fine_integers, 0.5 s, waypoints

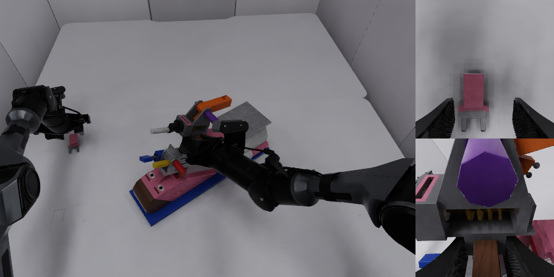R 426 36 178, 75 62 -22, 47 -74 -48, 30. L 581 386 54, 36 5 -93, 18 -98 2, 49. Camera 7 37 688, 63 -5 -77, -8 -100 0
42572,3618,17778,-20103,-1744,-13261,2990,58147,38564,5396,-30621,-2919,-5735,4927

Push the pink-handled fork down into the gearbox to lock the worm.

42540,3669,17879,-20038,-1751,-13298,0,58364,39488,4994,-30475,-2840,-5844,5040
